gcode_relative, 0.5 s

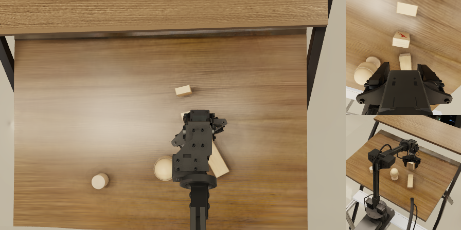R 323 0 87, -6 1 -100, 37 -93 -3, 48. Camera 349 -10 786, 2 8 -100, -2 -100 -8

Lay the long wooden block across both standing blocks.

G91 G1 X-30.1 Y-14.9 Z-25.4 A3.5 B-11.4 C3.8 S48.8
